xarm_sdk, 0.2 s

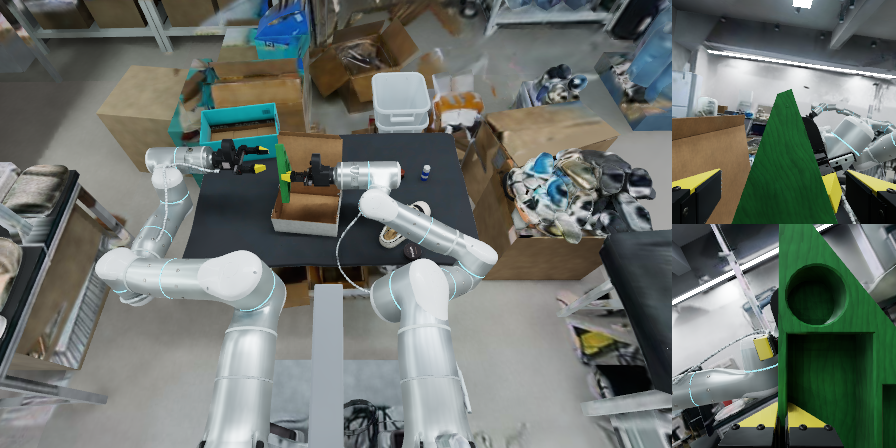R 724 197 254, 2 100 -1, 89 -2 -45, 5. L 775 270 292, 0 -100 -1, -99 0 13, 85. Camera -117 -18 1266, 53 2 -85, 0 -100 -2
right.set_servo_cartesian([723.9, 197.1, 254.0, -91.2, -63.1, 0.0])
right.set_gripper_position(49)
left.set_servo_cartesian([775.2, 270.0, 292.2, 92.8, -82.6, -3.0])
left.set_gripper_position(842)

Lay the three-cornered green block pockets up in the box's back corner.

right.set_servo_cartesian([723.8, 197.1, 254.1, -91.2, -63.1, 0.0])
right.set_gripper_position(0)
left.set_servo_cartesian([776.2, 275.0, 293.0, 93.5, -82.6, -3.6])
left.set_gripper_position(847)
